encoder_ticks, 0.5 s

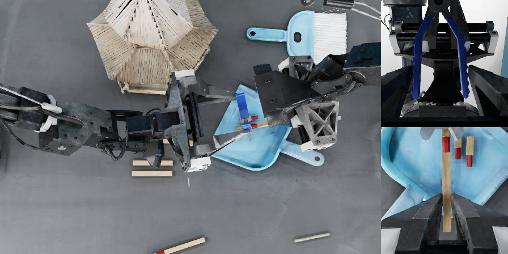R joints -16 -7 47 18 34 -42, 56 -160 74, -7 32 -94, 98 21 0, 7. L joints 0 17 33 163 40 11, 35 -72 157, 18 -97 -18, 98 18 0, 52. Camera -171 -8 809, 27 1 -96, 2 -100 -1
1863,1967,2587,2251,2437,1568,7,2043,2241,2420,3902,2507,2174,52

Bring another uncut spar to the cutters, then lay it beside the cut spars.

1859,1965,2589,2255,2437,1566,0,2051,2254,2405,3908,2527,2165,49
